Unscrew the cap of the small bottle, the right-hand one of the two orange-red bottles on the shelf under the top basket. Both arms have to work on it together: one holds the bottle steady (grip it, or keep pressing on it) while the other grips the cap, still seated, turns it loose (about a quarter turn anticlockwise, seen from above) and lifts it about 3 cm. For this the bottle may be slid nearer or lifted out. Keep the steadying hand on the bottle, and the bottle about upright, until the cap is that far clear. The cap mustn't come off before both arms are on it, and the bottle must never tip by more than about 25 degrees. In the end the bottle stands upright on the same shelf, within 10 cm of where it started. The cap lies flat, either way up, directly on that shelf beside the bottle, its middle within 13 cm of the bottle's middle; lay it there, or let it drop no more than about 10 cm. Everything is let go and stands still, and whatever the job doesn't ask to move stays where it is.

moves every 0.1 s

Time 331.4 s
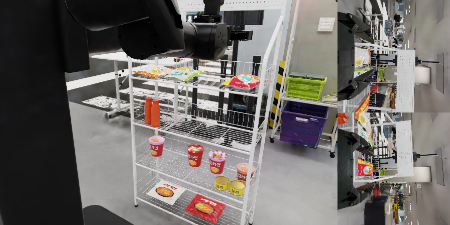C520 R556508467553498585585502447094e481492340 L452507550552498585585498448094e361499430

R494509504499497500500 L503511499498500501500
R488517508499494501500 L505521497495500503500
R484525512498492501500e529501495 L508531496493501505494e491499515
R482528513498491501500e534502495 L509533496493501505494e489500519
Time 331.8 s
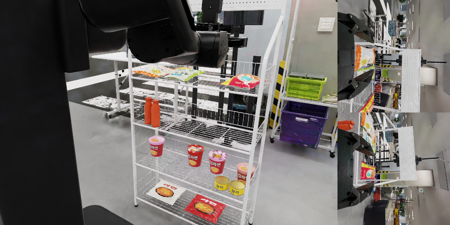C520 R552513470547499588588502453094e485492339 L453515549552505585585498448094e360499432

R482527513498491501500 L510533496493501505495
R482528512497492501500 L510533495493501504493
R482528513497491501500 L510534495493501504495
R481529514498490501500e517508507 L509536495492501505500e501505512
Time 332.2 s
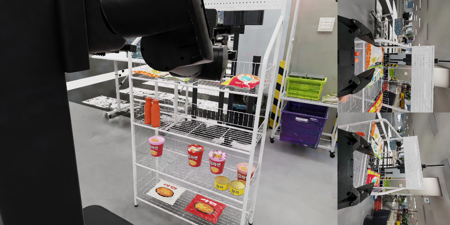C520 R543526476533504594594502467094e492495340 L457530547552518583585499447085e360501436

R487520509499493500500 L507524497494500503500e498503513
R487521509498494500500 L507524497495501504495
R483525512498492500500 L509532496494501505495
R480529514498490501500 L509536495493501505500
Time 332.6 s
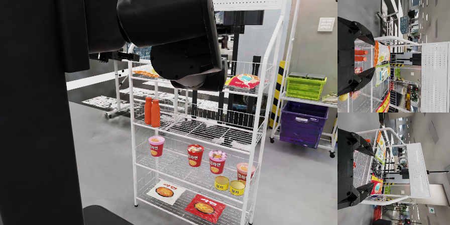C520 R537535481522506597597502478094e497498344 L460542546552529581584500446081e361503440

R487521509498493500500 L507524496494501503500
R488520509498494500500 L507525497494500503495
R483525512498492500500 L509530497494500504500
R480530513497490500500 L510536495492501505500e508508514
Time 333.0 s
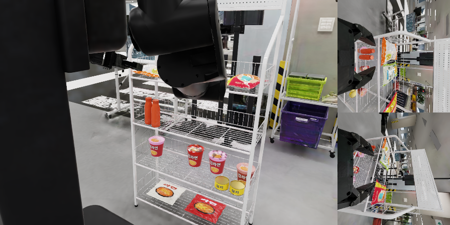C520 R530545485511509599599501489094e500502349 L463554545550539577584499446077e365506443

R487520509498493500500 L507525496494501503500e503504513
R488520509498494500500 L508524498496500503500
R482525512498492500500 L510531498494499504500
R480529514498491500500 L511535498493498505500
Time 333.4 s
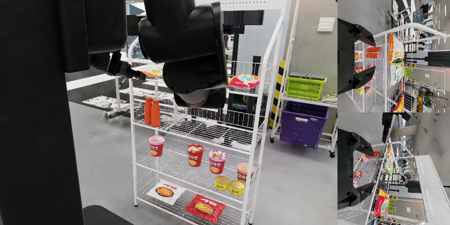C520 R524554489500512599600501500094e503506354 L466565544547548574585500447076e369509447

R487520509498493500500 L508523500495499503500
R488521509498493499500 L510523502496496502494e515508513
R483526512498492499500 L513528507495493503494e523511516
R481529514497491500500 L518532507494493503495
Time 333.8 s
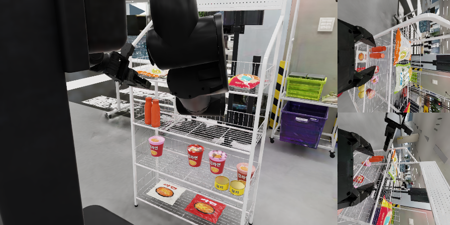C520 R519562493491514599600500509094e505509361 L469575545540554574588500452072e376513451

R487520509498493500500 L512521505496495502500
R488520509499494499500 L511518507498493501500
R484524510498492499500 L511517511499491501500e523506516
R484523510498492500500 L514515510498492500500e520505521
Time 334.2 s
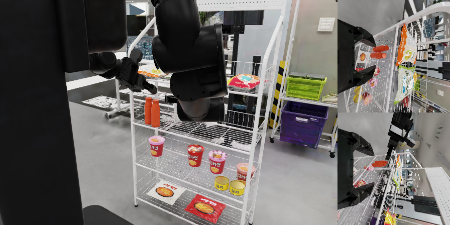C520 R512573498479517596598500522094e507513370 L475583549530558576593499464070e388516455

R489518508499495500500 L510512509499494501500
R492512505499497500500 L507508504499496500500
R493510504499497500500e509501509 L506507503499497500500e506500514
R494509504499497499500e510501510 L504506505500496501500e504500519
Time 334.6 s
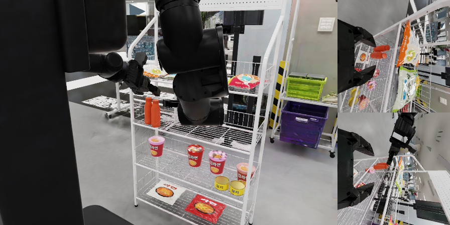C520 R509577500474518595597501526094e508514375 L477587551525559577595499470070e392517459

R494509504499497499500 L505505505500497501500
R495507503499497500500 L505505502
R495506503 L504504503500498500500
R496506503500498500500 L504504503500497500500e503499514
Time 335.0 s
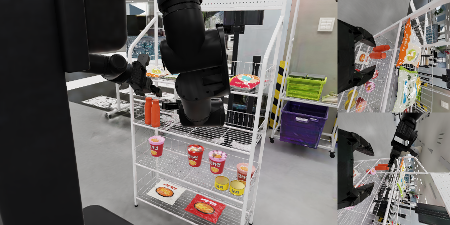C520 R507580502471520594596500530094e510515379 L478589553521559578597500474070e396517463

R494506503500497500500 L504504503e502498517
R496506503 L503503504500499500500
R497503502e506499504 L502502501
R498501500e506499501
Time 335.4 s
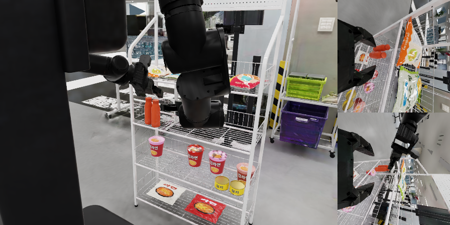C520 R506582502469520593595501531094e511515382 L479590554519560578597500476070e397517466

hold
hold
hold
L500503505500503500486
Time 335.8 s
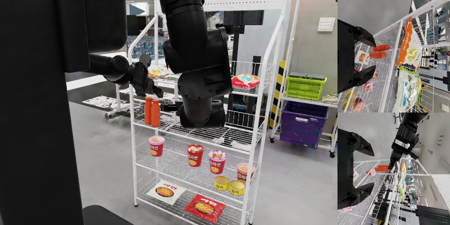C520 R506582502469520593595500532094e511515382 L480590554520560578597499475069e396517467

L500505511500506500486
L498509519500510501488
L499511523500513501495e489492529
L499513526501512501500e496492530
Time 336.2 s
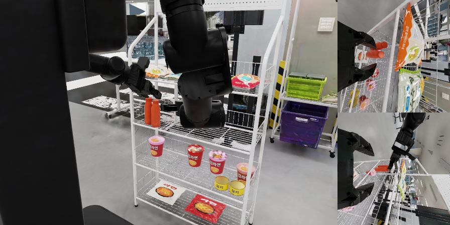C520 R506582502469520593595500532094e511515382 L480593562532560574592499461056e394515475

L502512524501509501500
L503512518500506501500
L501509516501505501500
L502508512500503501500
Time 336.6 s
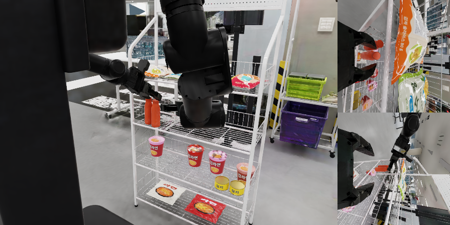C520 R506582502469520593595500532094e511515382 L481598569538559571588499453056e397513481

L503507508
L504505506
L503504505
L503504505
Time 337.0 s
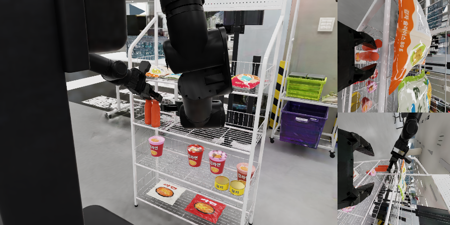C520 R506582502469520593595500532094e511515382 L483600572538560571588499453056e400513483

L504504505
L503505505e507497509
L502503503e504497509
L500501502501501501460
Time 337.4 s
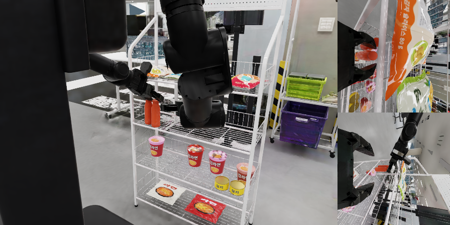C520 R506582502469520593595500532094e511515382 L484601573538560571588499453052e403512485

L499501501501500501460
L499501500500500500460
L500500499500501500469
L500500499500501500469
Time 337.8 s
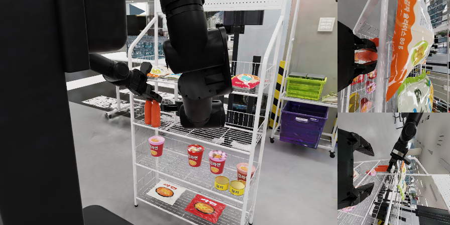C520 R506582502469520593595500532094e511515382 L484601574538560571588500453031e403512486

L500500500500500500469
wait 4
L499491497500503500490
L498481494500507500490
L501477487501512500490
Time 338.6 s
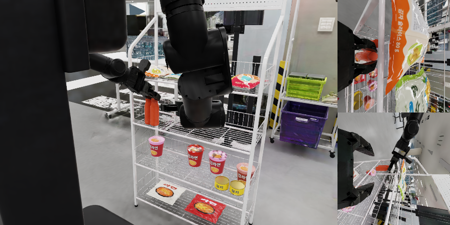C520 R506582502469520593595500532094e511515382 L483597572542560568585500447031e396511487

L507479479501516499490
L509484470500518499490
L508486468500519500490
Re507499500 L510487467500520500490
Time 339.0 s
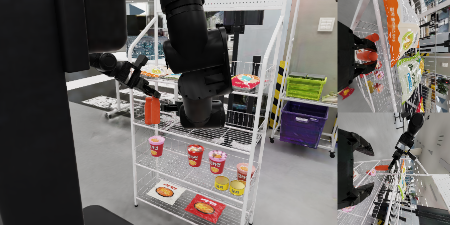C520 R506582502469520593595501531094e512515382 L486591560559560554568500426031e383507489

Re507498500 L510488468500520500490
L509489468500519500490
L509489468501519500490
L510487468501519499490
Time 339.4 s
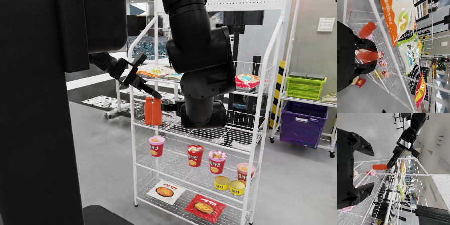C520 R506582502469520593595500532094e513515382 L489587546572560535544500410031e376503492

L510486470501519499490
L512484472501519499490
L512484473500519499490
L513483474500520499490
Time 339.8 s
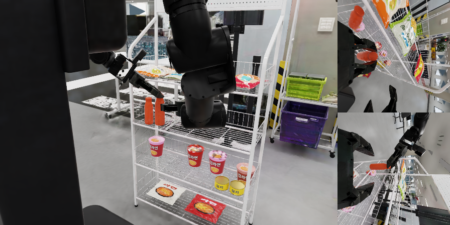C520 R505582502469520593595500532094e513515382 L493582533579560513517499402031e374499497

L513483475501520500490
L514482476501519500490
L515481476501519499490e506496509
L514482477501519499490e508497508
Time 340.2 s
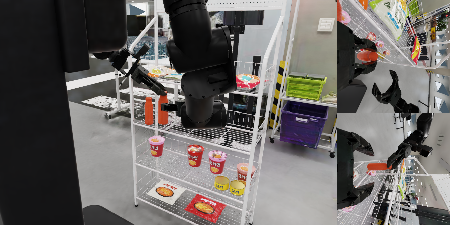C520 R506582502469520593595500532094e513515382 L498576522579560490488499401031e376496501

Re506499500 L515481477500518499490
Re506498500 L516481478501519499490
L516482477501519499490
L514484479500519499490
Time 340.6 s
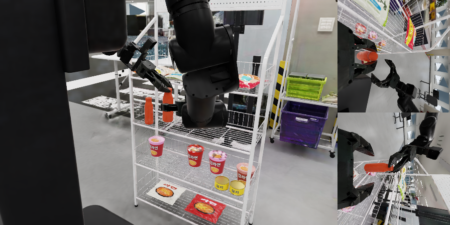C520 R506582502469520593595500532094e514514382 L503570511574560468461499408031e382495505

L512486480500519499490
L510489483501519500490
L509490484501518500490
L507493492501510499490
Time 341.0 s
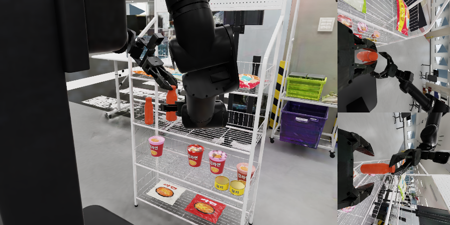C520 R505582502469520593595500532094e515514382 L507566503563560451439499421031e390494509

L505495493500510499490
L503497489500514500490
L506496492501511499490
L504497495501509499490
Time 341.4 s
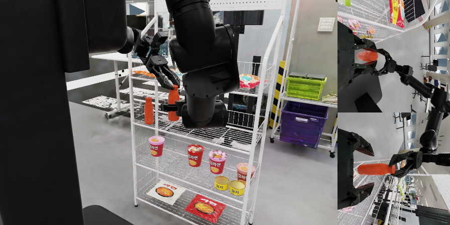C520 R505582502469520593595500532094e515514382 L508565499555560441427500432031e397494511

L502498494500509500490
L504496494500509500490
L503497496500507500490
L503497496500507499490
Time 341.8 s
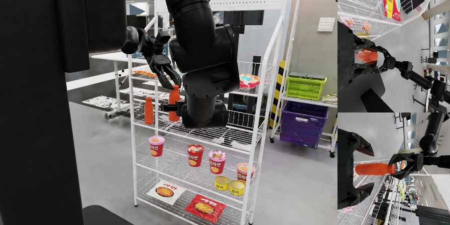C520 R506582502469520593595500532094e515514382 L508564496547560435419499441031e402494511

L502498495500508499490
L503498497501505500490
R500500500500500500460 L502498500
R500500500500500500460 L501498501
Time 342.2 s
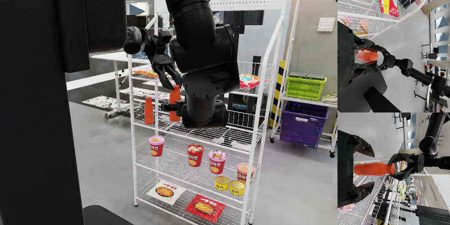C520 R506582502469520593595500532080e515514382 L509564495543560433416500446031e405494511

R500500500500500500460
R500500500500500500460
R500500500500500500460
R500500500500500500460
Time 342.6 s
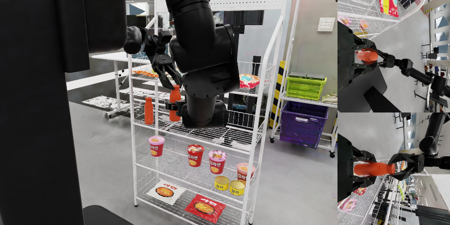C520 R506582502469520593595500532043e515514382 L509564495543560433416500446031e405494511

R499501500500499500460
R499501500500499500460
R499501500499500500460
hold
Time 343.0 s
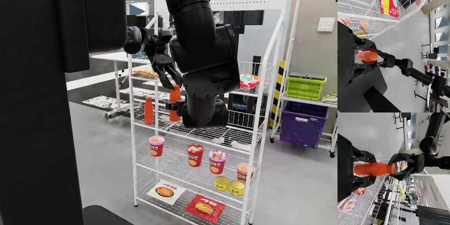C520 R506582503469520593595500532043e515514382 L509564495543560433416500446031e405494511

hold
hold
hold
L501500500499492499490
L502500500499484499490
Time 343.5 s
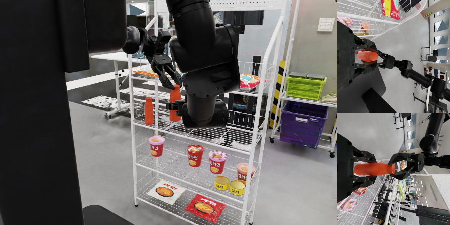C520 R506582503469520593595500532043e515514382 L509564495546560434418500442031e403494511

L502499500499481500490
L502498500500481500490
L501498500500480499490
L501498500500480499490
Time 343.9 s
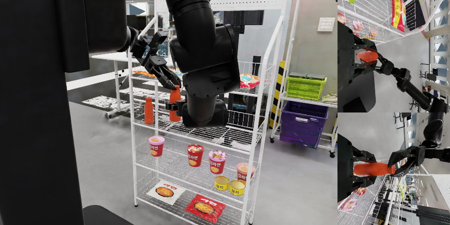C520 R506582502469521593595500532043e515514382 L510564496565559453442500419031e389495508

L501498500500481500490
L501498500500481500490
L501498500500481499490
L501498500500481499490
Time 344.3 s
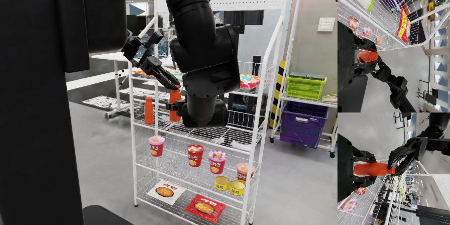C520 R506582502469521593595500532043e515514382 L510564498576559474468500405031e381497502

L500498500500481500490
L500498500500481500490
L500498500500481500490e492515474
L501498500500481499490e495517471
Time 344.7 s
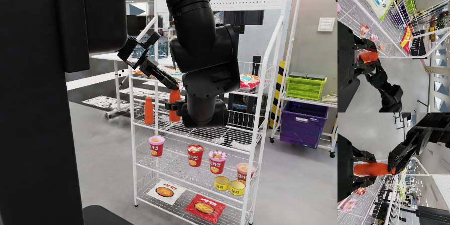C520 R505582502469520593595501532043e515514382 L510564499580560497496500400031e377502494

L501498500500481499490
L500498500499481500490
L500498500499481500490
L500499500500481499490
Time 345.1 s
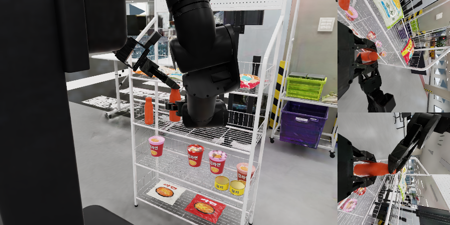C520 R506582502469521593595500532043e515514382 L510563500578559520524500403031e378508482

L500500499500481499490
L499500499499481500490
L499500499499481500490
L499500499500480500490
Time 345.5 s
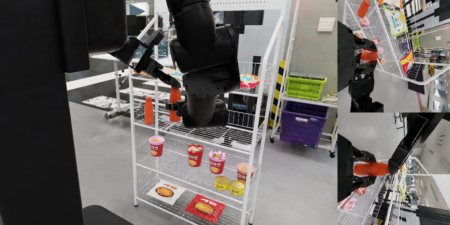C520 R506582502469521593595501532043e515514382 L510563501569559541551500414031e382513470

L499497498500489500490
L500494497
L500488500
L500484500
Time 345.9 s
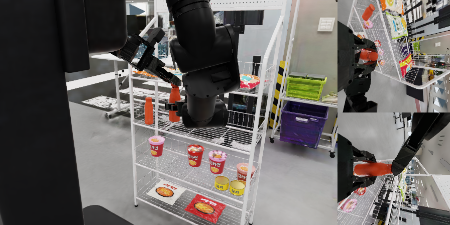C520 R505582502468521593595501532043e515514382 L510559500567559545556500417031e384515465

L500478501
L500474500
L500483501
L500494501
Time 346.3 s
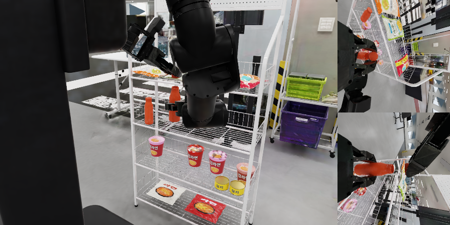C520 R505583502468521593595501532043e515514382 L510551501567558545556500417031e385515465

L498502500
L499502499
L499502499
L499502500
L499501500
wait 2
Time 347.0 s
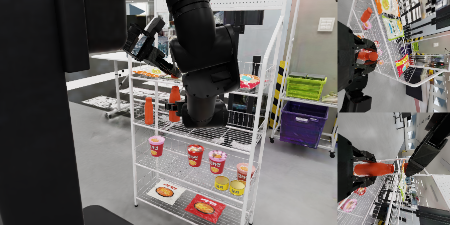C520 R505582502468521593595501532043e515514382 L510552500567559545556500417031e385515465

hold
L494504507500498500490
L488508515500496500490
L482513523500494500490
L480515526500493500490
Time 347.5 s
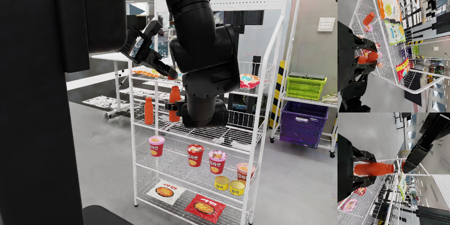C520 R505582502469521593595501532043e515514382 L505555507564558549561500421031e382514465

L483513522500494501490
L484515521499495501490
L483517524499495500490
L480520527500495500490
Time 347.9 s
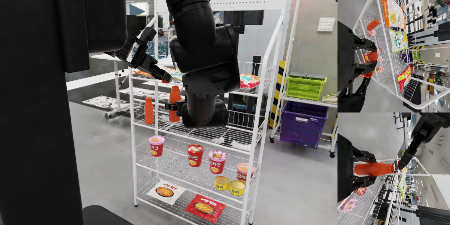C520 R505582502469521593595501532043e515514382 L499561517560559554567499426031e378513465

L483521525500496500490
L484524525500496501490
L485525524500496501490
L486526524
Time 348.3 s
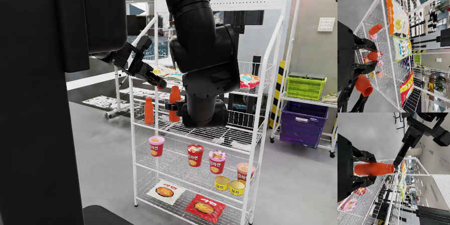C520 R505582502469521593595501532043e515514382 L493570526558559557571499429031e377512466

L488527524
L488527525501498501490
L489527524
L490528523
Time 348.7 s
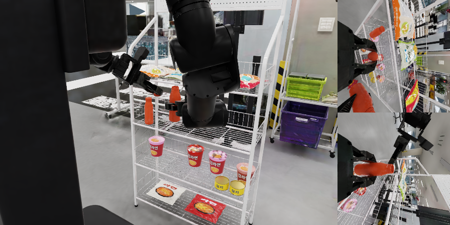C520 R505582502469521593595501532043e515514382 L489580534556559558572500430031e377512467

L491526524500498500490
L493527524
L497528523
L497528524
